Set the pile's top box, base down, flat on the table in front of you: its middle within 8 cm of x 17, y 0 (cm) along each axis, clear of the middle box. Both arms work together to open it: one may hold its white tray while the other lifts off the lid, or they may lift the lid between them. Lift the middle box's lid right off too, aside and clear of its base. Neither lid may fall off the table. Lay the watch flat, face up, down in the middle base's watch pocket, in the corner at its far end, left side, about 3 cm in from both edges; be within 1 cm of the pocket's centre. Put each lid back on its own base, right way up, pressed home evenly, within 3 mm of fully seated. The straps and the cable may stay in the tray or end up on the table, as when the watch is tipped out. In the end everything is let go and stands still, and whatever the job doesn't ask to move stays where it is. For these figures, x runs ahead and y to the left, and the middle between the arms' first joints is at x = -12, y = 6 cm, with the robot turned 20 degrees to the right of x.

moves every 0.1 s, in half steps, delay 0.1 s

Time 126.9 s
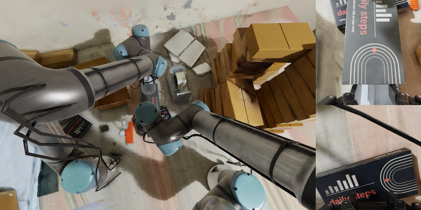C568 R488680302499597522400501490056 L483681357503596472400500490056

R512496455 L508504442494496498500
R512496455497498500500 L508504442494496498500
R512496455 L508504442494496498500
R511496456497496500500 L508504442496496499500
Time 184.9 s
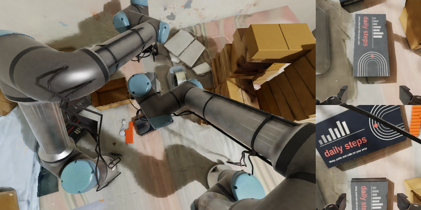C568 R482669329498596529400499497087 L480667388500597477400499497087

hold
hold
hold
hold
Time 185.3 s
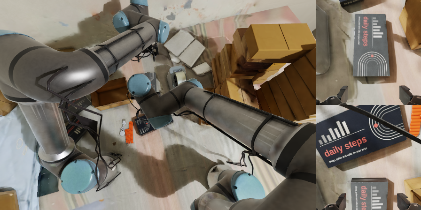C568 R482669329498596529400499497087 L480667388500597477400499497087

hold
hold
hold
hold
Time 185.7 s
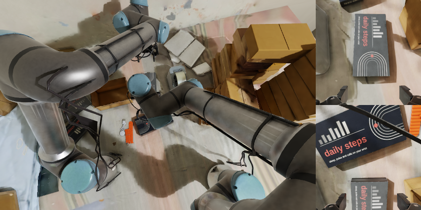C568 R482669329498596529400499497087 L480667388500597477400499497087

hold
hold
hold
hold
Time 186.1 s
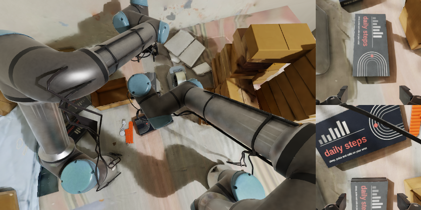C568 R482669329498596529400499497087 L480667388500597477400499497087

done
